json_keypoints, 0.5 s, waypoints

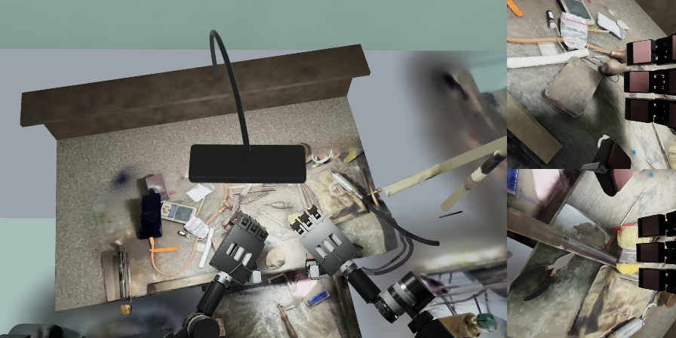R 436 -142 82, 5 80 -59, 98 -15 -13, 62, tips -25 91 162, -21 154 180, -26 178 157, -24 197 129. L 431 56 77, 19 -74 -65, -96 -26 2, 46, tips -23 -98 157, -30 -144 159, -35 -166 136, -34 -182 107. Camera 42 24 1452, 43 1 -90, 1 -100 -1
{"right": {"points": [430.6, -238.1, 152.9, 395.7, -135.5, 86.9, 476.6, -147.9, 76.3], "thumb": [-25.1, 90.9, 162.1], "index": [-21.3, 154.1, 180.1], "middle": [-26.2, 177.9, 156.9], "ring": [-24.5, 196.9, 129.2]}, "left": {"points": [408.5, 144.7, 154.7, 399.6, 47.7, 77.3, 462.9, 65.1, 76.1], "thumb": [-22.6, -98.3, 157.5], "index": [-29.6, -143.8, 159.4], "middle": [-35.4, -165.7, 135.9], "ring": [-34.2, -182.1, 107.1]}}

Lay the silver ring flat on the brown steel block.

{"right": {"points": [407.4, -307.8, 167.9, 391.7, -217.6, 80.2, 470.4, -240.9, 80.4], "thumb": [-25.0, 91.0, 162.1], "index": [-21.4, 154.0, 180.0], "middle": [-26.2, 177.8, 156.9], "ring": [-24.7, 196.6, 129.0]}, "left": {"points": [421.2, 125.6, 109.9, 408.4, 29.4, 32.3, 471.6, 43.4, 31.5], "thumb": [-23.4, -98.0, 157.6], "index": [-29.9, -143.3, 158.9], "middle": [-35.2, -166.1, 136.2], "ring": [-34.0, -182.3, 107.2]}}
